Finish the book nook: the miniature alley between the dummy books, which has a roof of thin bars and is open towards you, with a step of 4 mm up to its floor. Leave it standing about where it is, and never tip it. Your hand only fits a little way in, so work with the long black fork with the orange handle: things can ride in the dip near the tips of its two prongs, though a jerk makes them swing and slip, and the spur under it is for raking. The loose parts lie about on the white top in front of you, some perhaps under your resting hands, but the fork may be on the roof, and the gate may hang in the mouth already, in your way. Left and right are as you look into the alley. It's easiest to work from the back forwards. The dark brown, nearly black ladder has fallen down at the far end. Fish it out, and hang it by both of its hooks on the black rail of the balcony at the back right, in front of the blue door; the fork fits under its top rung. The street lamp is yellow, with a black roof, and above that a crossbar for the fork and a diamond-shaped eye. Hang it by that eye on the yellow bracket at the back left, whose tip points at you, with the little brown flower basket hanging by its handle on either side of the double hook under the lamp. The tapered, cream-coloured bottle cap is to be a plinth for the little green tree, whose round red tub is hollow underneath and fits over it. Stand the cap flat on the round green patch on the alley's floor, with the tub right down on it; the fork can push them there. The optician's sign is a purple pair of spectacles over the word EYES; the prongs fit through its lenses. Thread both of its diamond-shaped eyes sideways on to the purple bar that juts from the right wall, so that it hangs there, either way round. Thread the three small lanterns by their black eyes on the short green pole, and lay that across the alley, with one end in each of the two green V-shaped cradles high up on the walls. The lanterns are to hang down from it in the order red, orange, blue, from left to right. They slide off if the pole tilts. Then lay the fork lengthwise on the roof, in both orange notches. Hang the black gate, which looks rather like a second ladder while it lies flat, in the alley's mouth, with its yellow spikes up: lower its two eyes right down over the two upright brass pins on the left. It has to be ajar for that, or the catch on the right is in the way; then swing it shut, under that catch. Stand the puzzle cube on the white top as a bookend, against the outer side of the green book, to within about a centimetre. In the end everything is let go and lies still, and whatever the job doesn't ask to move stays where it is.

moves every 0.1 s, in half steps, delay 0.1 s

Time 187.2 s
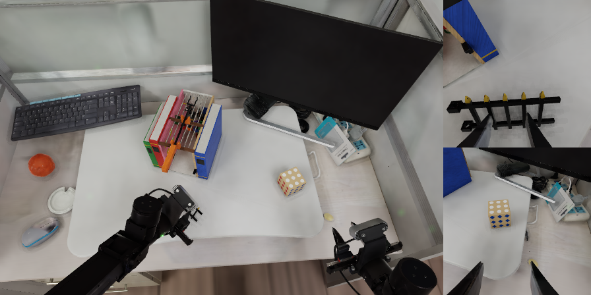C561 R571678298475541588596501527047 L473702318546560566577511437036

L477464543537486457490
L479466539535490463490
L484466539535494467490
L484468539534494470490
L489470550531496472490
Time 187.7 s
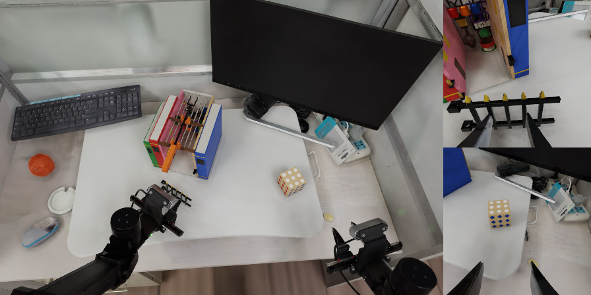C561 R571678298475541588596501527047 L467701326550531581584502446036

L492474560530496474490
L501484557520498486490
L510492551511500495490
L508492530
L505492511
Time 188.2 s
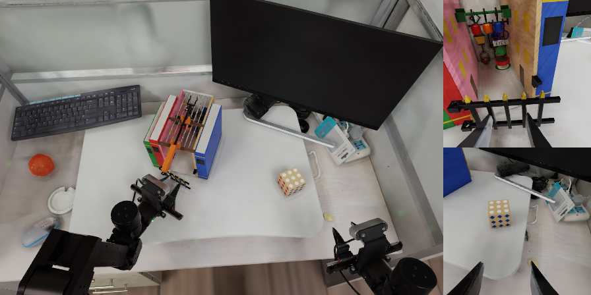C561 R571678298475541588596501527047 L466701337550518584586499449036

L504490503
L504490503
L504490503
L504490503
L504492503
L501494502
L501494502
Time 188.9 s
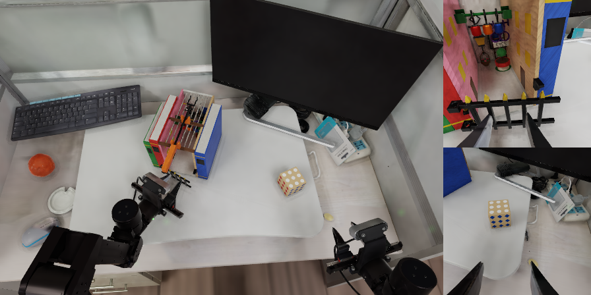C561 R571678298475541588596501527047 L466701337551518584586499449036

L500496500
hold
hold
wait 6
L502500508
L503500514
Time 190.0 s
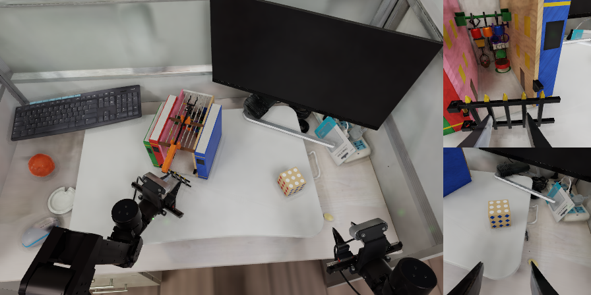C561 R571678298475541588596501527047 L466700338551516584586500448036

L504504518
L505506520
L503508510
L500512504
L498512501
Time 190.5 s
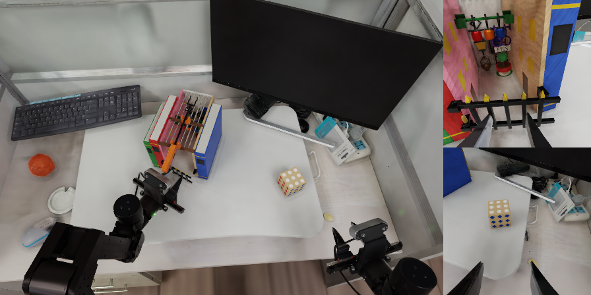C561 R571678298475541588596501527047 L467700340551516584586499448036

L499506503
L501502502
hold
L500504500
L500504500
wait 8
L498504501
L498508501
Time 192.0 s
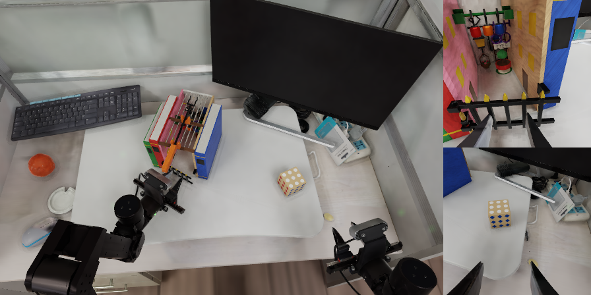C561 R571678298475541588596501527047 L467702340551517584586499448036

L500510500
L501510502502500499490
L498514501
L498518501
L500512500
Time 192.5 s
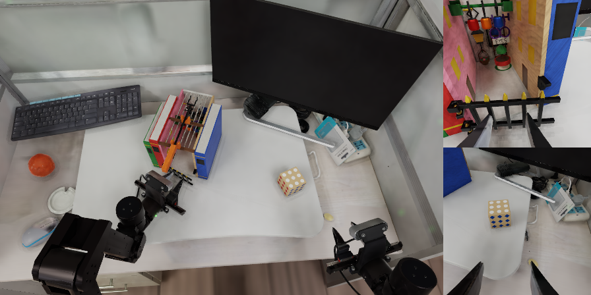C561 R571678298475541588596501527047 L467705341551517584586499448036

hold
hold
hold
L497498504499490498490
L497498508499482498490
L498498510499476498490
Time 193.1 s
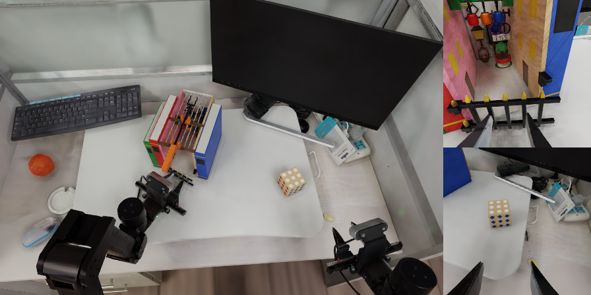C561 R571678298475541588596501527047 L467706341549517586587500450036

L498498510499474498490
L496498511499470498490
L495500513499468498490
L498500510500474500490
L502500508500482500490
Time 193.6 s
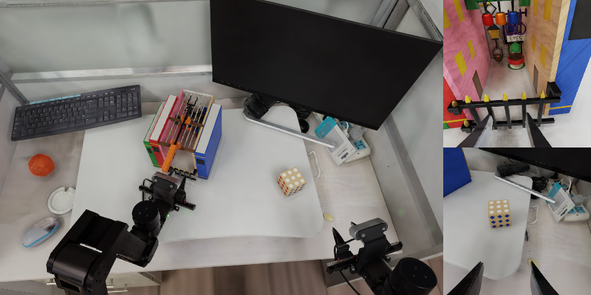C561 R571678298475541588596501527047 L469705343529516594596500471036

L502500504500490500490
hold
L498502501499498498514
L498502501499500498511
L498500501500500500507
